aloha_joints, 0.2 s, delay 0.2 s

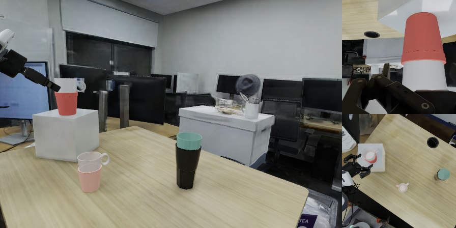R joints -25 -50 49 -169 -25 179 70, 454 122 260, 80 -23 -56, 27 96 -1, 87. Camera 137 -593 336, 80 56 -21, 58 -81 5
[-0.429, -0.871, 0.858, -2.943, -0.430, 3.120, 1.214, 1.00]

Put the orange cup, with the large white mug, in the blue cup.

[-0.593, -0.798, 0.968, -2.879, -0.443, 3.201, 1.236, 1.00]
